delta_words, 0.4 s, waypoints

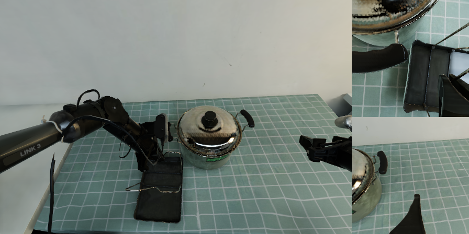R 343 348 215, 6 58 82, 100 -1 -7, 70. L -71 439 228, 44 90 -5, 5 -8 -100, 3. Camera 573, -4 75 66, 100 5 0

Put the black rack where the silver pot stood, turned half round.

R right 0 open 1 L left 98 up 7 away 33 ccw 27 close 3
